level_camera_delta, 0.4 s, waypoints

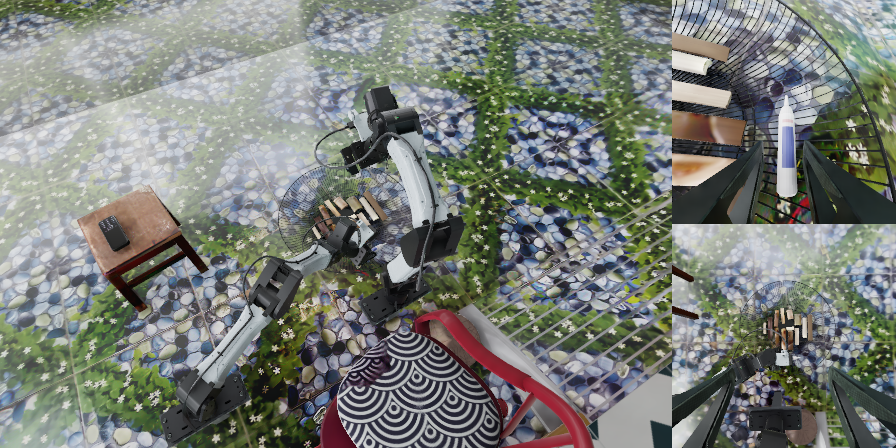R 76 743 659, -23 89 39, 87 1 49, 98. L 121 1160 610, 70 66 30, 55 -22 -81, 42. Camera 1205, 0 85 53, 100 0 0

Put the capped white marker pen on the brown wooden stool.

R500500500 L510506504502500496499
